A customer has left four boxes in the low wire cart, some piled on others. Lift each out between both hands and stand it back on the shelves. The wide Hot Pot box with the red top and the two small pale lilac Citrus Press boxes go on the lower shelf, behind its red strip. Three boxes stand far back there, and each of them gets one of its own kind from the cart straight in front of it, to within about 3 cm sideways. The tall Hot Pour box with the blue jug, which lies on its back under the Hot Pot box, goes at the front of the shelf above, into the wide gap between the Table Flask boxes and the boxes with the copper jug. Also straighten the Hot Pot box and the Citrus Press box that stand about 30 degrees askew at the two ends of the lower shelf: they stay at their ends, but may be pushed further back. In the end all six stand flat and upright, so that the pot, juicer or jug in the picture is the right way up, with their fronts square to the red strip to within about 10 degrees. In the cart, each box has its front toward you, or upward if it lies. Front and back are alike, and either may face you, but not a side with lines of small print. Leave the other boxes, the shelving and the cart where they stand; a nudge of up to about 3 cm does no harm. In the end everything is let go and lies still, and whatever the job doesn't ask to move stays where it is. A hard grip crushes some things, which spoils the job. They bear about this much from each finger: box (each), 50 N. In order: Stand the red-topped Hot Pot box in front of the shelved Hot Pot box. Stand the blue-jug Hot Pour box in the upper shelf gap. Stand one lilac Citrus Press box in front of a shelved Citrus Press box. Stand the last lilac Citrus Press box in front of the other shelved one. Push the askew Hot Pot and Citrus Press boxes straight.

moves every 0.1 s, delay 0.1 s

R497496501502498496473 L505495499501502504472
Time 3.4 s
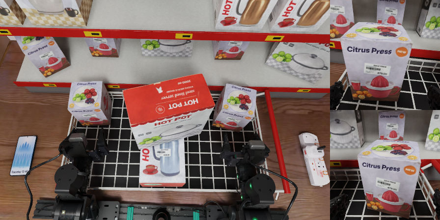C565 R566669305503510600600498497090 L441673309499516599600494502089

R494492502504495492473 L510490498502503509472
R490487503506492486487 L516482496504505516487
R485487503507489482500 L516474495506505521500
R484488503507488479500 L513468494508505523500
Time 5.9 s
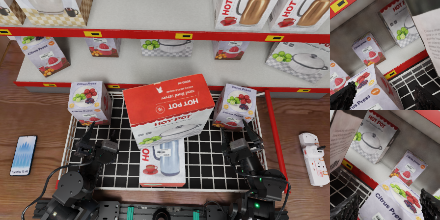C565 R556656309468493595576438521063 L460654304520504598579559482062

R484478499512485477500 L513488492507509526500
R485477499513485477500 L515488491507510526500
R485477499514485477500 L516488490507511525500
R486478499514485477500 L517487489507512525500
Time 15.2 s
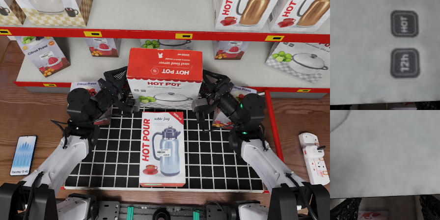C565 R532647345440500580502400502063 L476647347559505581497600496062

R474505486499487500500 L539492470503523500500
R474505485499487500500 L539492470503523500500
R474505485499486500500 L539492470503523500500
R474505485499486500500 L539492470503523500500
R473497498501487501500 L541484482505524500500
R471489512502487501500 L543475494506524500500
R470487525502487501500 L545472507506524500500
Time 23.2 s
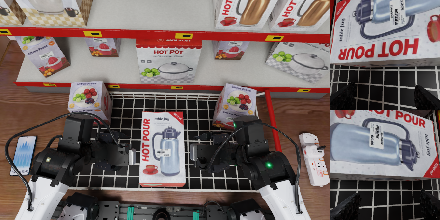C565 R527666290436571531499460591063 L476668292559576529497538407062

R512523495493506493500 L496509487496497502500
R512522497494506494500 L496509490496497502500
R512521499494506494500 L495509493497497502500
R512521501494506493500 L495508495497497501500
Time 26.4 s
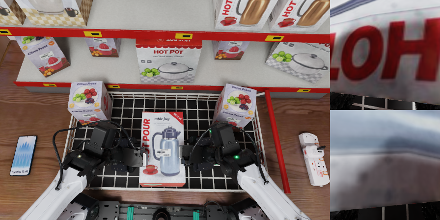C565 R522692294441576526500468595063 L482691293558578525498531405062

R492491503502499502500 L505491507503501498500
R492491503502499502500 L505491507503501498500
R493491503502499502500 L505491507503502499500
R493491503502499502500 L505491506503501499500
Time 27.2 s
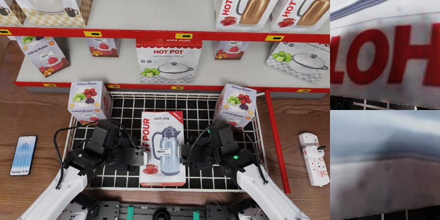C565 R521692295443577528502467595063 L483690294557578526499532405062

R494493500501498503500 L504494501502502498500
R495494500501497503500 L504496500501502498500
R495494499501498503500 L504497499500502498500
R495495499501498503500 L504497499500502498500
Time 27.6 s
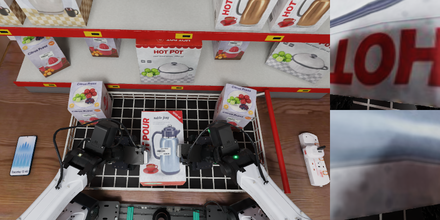C565 R521691296442577528502467594063 L483690295556578527499533406062

R496496499500498502500 L504497499500502498500
R496496498500498502500 L503497498
R489493492499494506500 L511495493499505494500
R481491486497491509500 L518492487497509490500
R480484488498491511500 L520485489498509489500
R479476490500491512500 L521478491500509488500
R480467490500491512500 L521468490501509488500
R480458489501491512500 L521460490501510488500
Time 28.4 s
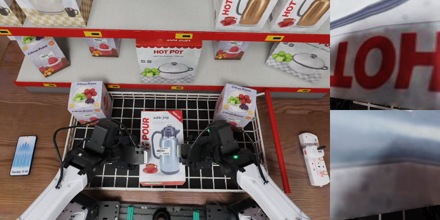C565 R521690296442576528501467594063 L483689295556578527499533406062

R481453489502491512500 L520453490502509488500
R481452489501491512500 L520452489502509488500
R481462489501491511500 L520462489501509488500
R481473489500491511500 L520472489501510488500
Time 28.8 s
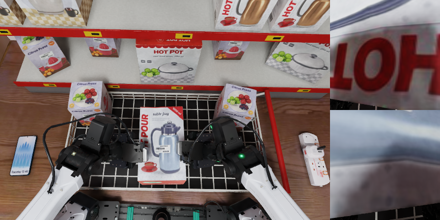C565 R521681296441576529502466594063 L483680295557578528499534406062

R482482488499491511500 L521480488499510488500
R482484487499491511500 L521482487499510488500
R482484487499491511500 L521482487499510488500
R482484487499491511500 L521482487499510488500
R482484486498491511500 L521482487499510488500
R482484486498491511500 L521482487499510488500
R482474490502491511500 L519473491502510489500
R481464493505491510500 L517463494506510489500
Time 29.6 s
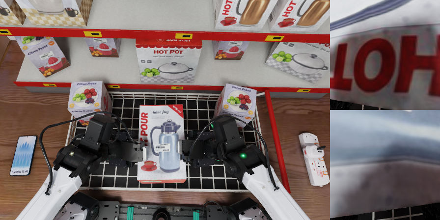C565 R520679296441575529502465594063 L483678296556577529500535406062

R480448499511491510500 L515447500512510489500
R479438502516491510500 L513437504516510490500
R478432504520490509500 L513430506520510491500
R479432503522490508500 L513430505522511491500
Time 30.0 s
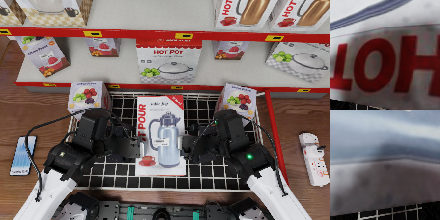C565 R519667300441570539502453588063 L482666300557573539500547412062

R479435502523490507500 L513433504523511492500
R479439501523490506500 L514435503523512493500
R479443502523490506500 L515439503524513494500
R479445503523489505500 L515441503524513494500
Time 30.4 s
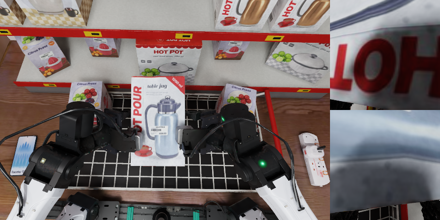C565 R518645308440555558503429570063 L480645308557558558500571430062

R479449502523489504500 L516444501523514495500
R478451501523489503500 L516446500523514496500
R477455502522489502500 L517448501522515497500
R476458503521489501500 L519450501522515497500
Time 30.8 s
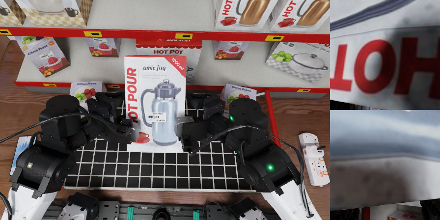C565 R516630313440539570503414551063 L479630313557542570499586449062

R476460505521489500500 L520452501521516498500
R476464507520490499500 L521454501521517498500
R476466508519490499500 L522455502520518499500
R477466509519490498500 L523455501520518500500
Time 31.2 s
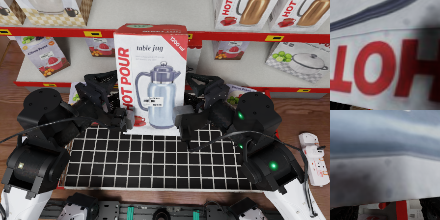C565 R515611320440516579503402522063 L477610321556519581499598478062

R477466511520490498500 L524454501521519501500
R478467514520490497500 L525456501521519501500
R476470517520489497500 L525459503521519502500
R474473519520489497500 L525463506520519503500
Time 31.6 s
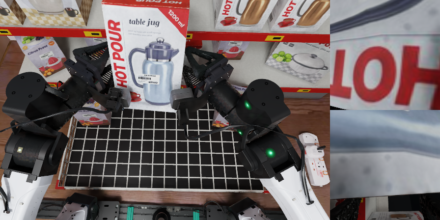C565 R513594327440494580503400494063 L475593329556497583498600505062

R473480526519490496500 L525469513520519504500
R472486532519490496500 L526476519519519505500
R471496535512490495500 L528487523512519505500
R470505536505490495500 L529495524505519506500
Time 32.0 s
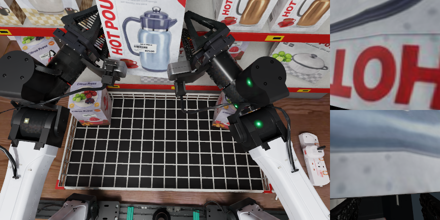C565 R512581338440475576503404471063 L474580340556477580498596529062

R472508529501490495500 L531500517502519505500
R471508528500489496500 L533500515501519505500
R471507528500489496500 L536500516500519504500
R471508526499489497500 L537500514500519504500
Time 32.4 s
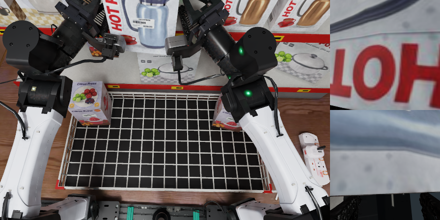C565 R511579354440472575502406466063 L473578356557475578497594533062

R470513528498489497500 L539505517499519504500
R468516529497489497500 L540507519499519504500
R468516525497489497500 L542507515499519503500
R467518524496489497500 L543510515498519503500
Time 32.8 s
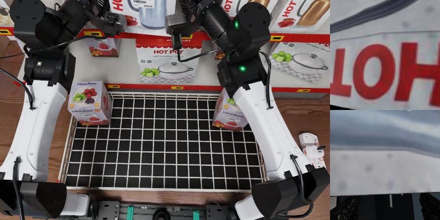C565 R511578365440472574501406465063 L473577367557474578496594534062

R465517524496488498500 L545509515498520503500
R465519517497488498500 L546510508499520504500
R465523510497488498500 L546515500498519504500
R465534499495488498500 L547526490497519504500
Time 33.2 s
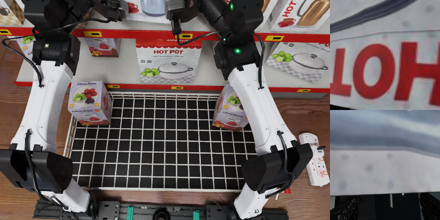C565 R511581378439473575501406466063 L473580379557475578497595533062

R466537492496489498500 L547530484497519503500
R466541488495489497500 L547534481496519503500
R468545490492490497500 L545539482493518503500
R471537488493490497500 L544530480494518503500
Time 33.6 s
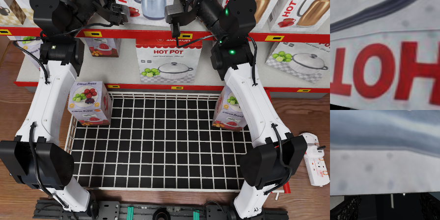C565 R511587380439473574501406466063 L472586382557475578497594533062

R472527485495491498500 L544520477496517503500
R474527487494492498500 L542520479495517503500
R475528490493492497500 L541521481494516503500
R476530492491493497500 L540523483493515503500
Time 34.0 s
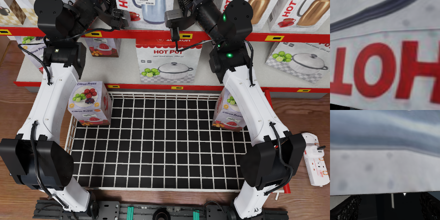C565 R511590380439472574502406465063 L472589382558475578497594533062

R477531494491494497500 L538524485493515502500
R478533495490494497500 L537526487492514502500
R479535497490495497500 L536527488492514502500
R479535497490495497500 L536526488492514503500
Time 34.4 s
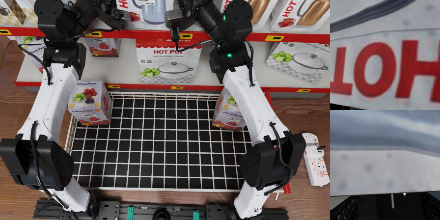C565 R511590380439472574502406465063 L472589382558475578497594533062

R479534497490495497500 L536526488492514503500
R479535497490495497500 L536526488492514503500
R479535497490495497500 L536526488492514503500
R479535497490495497500 L536526488492514503500
R479535497490495497500 L536526488492514502500
R479534497490495497500 L536526488492514503500
R479535497490495497500 L536526488492514503500
R493531503491499498500 L522525494492508501500
R506528508491504500500 L508524500492503500500
R515526512491508501500 L498524504492499499500
R527524515491510501500 L487523506492496498500
R539522517492513502500 L475522509492493497500
R538520504492511502500 L476520499491493497500
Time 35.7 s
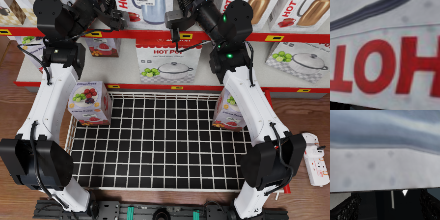C565 R511591380438472574501406466063 L471590382558475578497594533062

R534515489492510501500 L479518487490492496500
R530511475492509501500 L476516475489490496500
R528508468493508501500 L471512467489488495500
R526513475492508501500 L470511471490487495500
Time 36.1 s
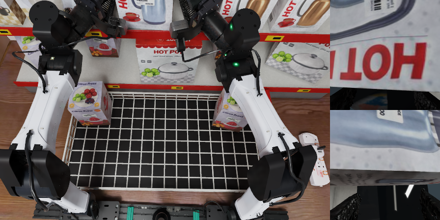C565 R514591369436475573501405468063 L469591373558479579496596528062

R520525481490508501500 L468520474489487495500
R514536484488508500500 L466531476487486495500
R511540487488508500500 L464536479486486495500
R504540487489507500500 L463537479487486495500
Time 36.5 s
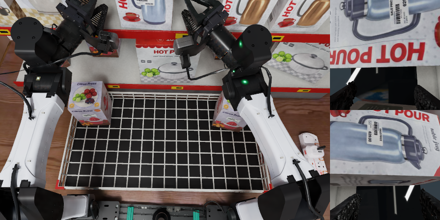C565 R514592359434477571501405469063 L465591362555482582495597525062

R499541488490507500500 L463539479488487495500
R495543489490507500500 L463544479488487495500
R503537498491509500500 L470540488488489495500
R503538501492510500500 L472541489489490495500
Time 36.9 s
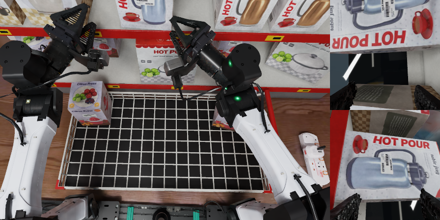C565 R505600348427481566502403474063 L457596352549485586494598521062

R501540501492510500500 L471544487488490495500
R494547498491510499500 L468549483488490495500
R500542504491511499500 L472540487490491496500
R503543506491513499500 L472544487489491495500
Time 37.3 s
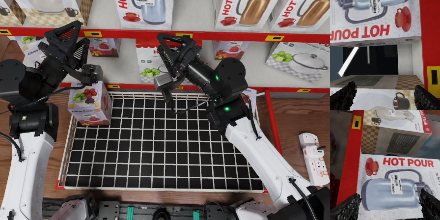C565 R497606342423482562503403475063 L453603347546488588494598517062

R503546506491513500500 L469549487488490495500
R499553504489513499500 L465555484487489495500
R506547509489514499500 L472545489489490495500
R506547510489514498500 L473546488489491495500
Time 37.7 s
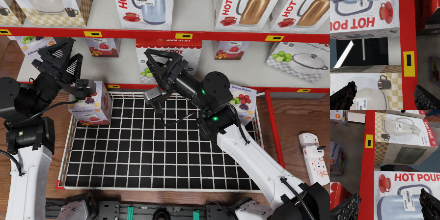C565 R490615337421484559503402478063 L446611340543492590494599511062

R504550509490514499500 L470550486488490495500
R499557506489513498500 L466556483487489495500
R504554512488514497500 L473547488489490495500
R504558514487514496500 L474549487489491495500
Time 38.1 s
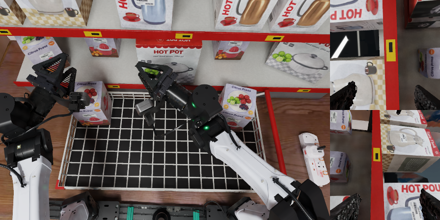C565 R485619332420483557505402479063 L440619336539496592494600507062

R501562513487514497500 L471553485488490495500
R496569510486513496500 L467558481488489495500
R502563514485513495500 L475548486489491496500
R503562514486514495500 L476549486489492496500
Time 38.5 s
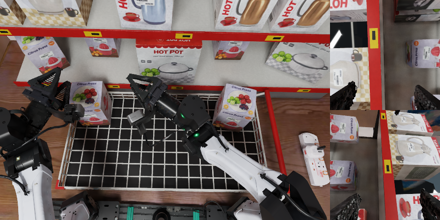C565 R478628328418485556505402482063 L434627331535500594495600501062

R501560511487514496500 L474552484490491496500
R496568507486513496500 L470559480489490496500
R503564513487513495500 L477549485490492496500
R504563513487514494500 L479547486491493496500
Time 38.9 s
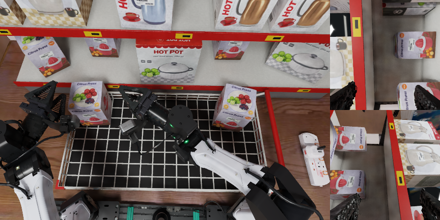C565 R471637324417487554506401485063 L428637326531505595496600496062

R502562511488514495500 L478552485491492496500
R497567506487513494500 L474561482490491495500
R504563511487514493500 L479551487491492496500
R505562512488514494500 L480551488491493495500
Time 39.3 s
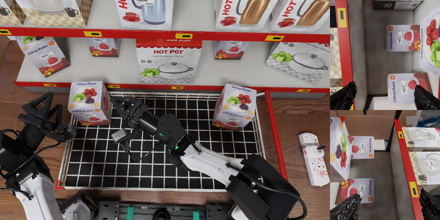C565 R463648320415490552505401490063 L422647322528509596496600492062

R505557512490514495500 L480552488492493496500
R503562510489514493500 L480555487492492495500
R506560511489514493500 L483552488492493494500
R512549515490515494500 L488542490492493495500
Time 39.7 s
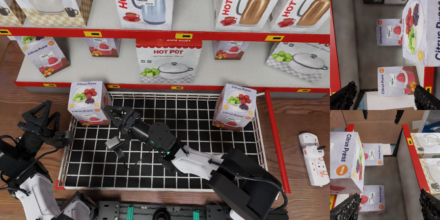C565 R458654317414491551506401491063 L417655320526511596495599490062

R515546516491515494500 L490539491493493494500
R515544516491515494500 L490537492493493495500
R515544516491514493500 L489539492492493493500
R515544516491514493500 L490536492493493494500
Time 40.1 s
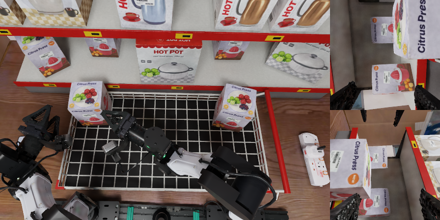C565 R455659315414492551505400494063 L415660319526512596495599488062

R516540517492514494500 L492534491493493494500
R516539517492514494500 L493534491493493494500
R516539517492514494500 L492534491493493494500
R516537518493515494500 L492534492493493494500
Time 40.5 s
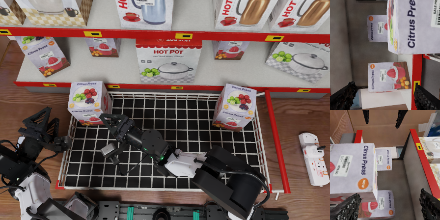C565 R453662314414493550505400495063 L413663318526513596495599488062

R517535519493515494500 L494530492493493494500
R519532520493515494500 L496527493494493494500
R520529521494515495500 L496526493494493494500
R520529521494514495500 L496526493493493493500
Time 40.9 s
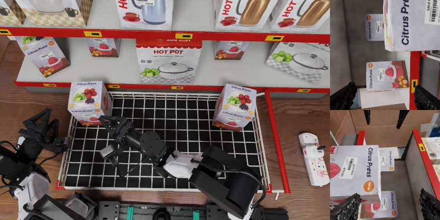C565 R453663313414494551504400495063 L413664318526513596494599488062

R520529521494514495500 L496526493493493492500
R520531520493514494500 L495521495494493495500
R519527519494513495500 L495514497496494497500
R516519516496511496500 L496507499498496499500
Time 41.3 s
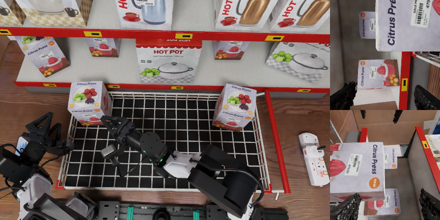C565 R454667314416496553503400497063 L413669316523516596500599484062

R512511514497509498500 L497504499
R509505511499507499500
R506502507499505500500
R503502503
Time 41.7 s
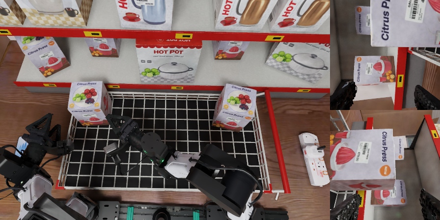C565 R457670317420500560500400500063 L412671316520517596501598482062

hold
hold
hold
hold
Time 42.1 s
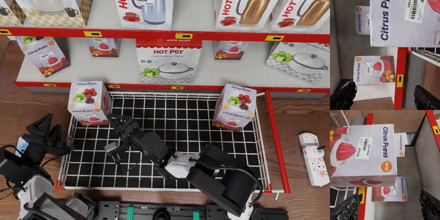C565 R458670318421500561500400501063 L412671316520518596501598482062

R498506513 L501505513500505499500
R496511527 L501512525500510498500
R494509528 L502511526500510497500
R487499529503497503500 L504506531501512498500
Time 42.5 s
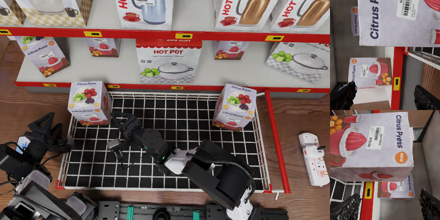C565 R460677324423504564497400503063 L411675320524518595501598481062

R481494529504495504500 L505503537502513498500
R482494528503495504500 L506504535501513497500
R482496524503495503500 L510504531501513497500
R479497522503495502500 L513501530502513498500
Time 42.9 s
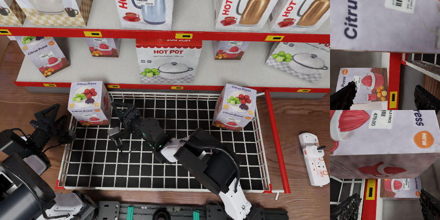C565 R457681336423503564498400503063 L412680331536518592501598481062

R476494513503495502500 L516498523502511498500
R477491505503496502500 L517496515501508498500
R473486491503493503500 L525492505501510497500
R468483481503489503500 L531492500502512496500
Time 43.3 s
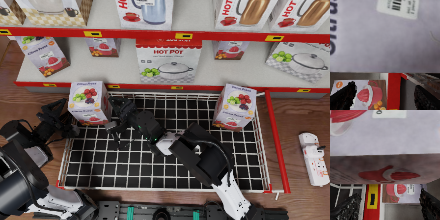C565 R453682340423503563498400503063 L417681335544517588501598481062

R465481470504486503500 L534489495503515496500
R466478465504484504500 L536489491502516495500
R472472470505486505500 L532485492502515496500
R473464472506487506500 L530481493503515496500
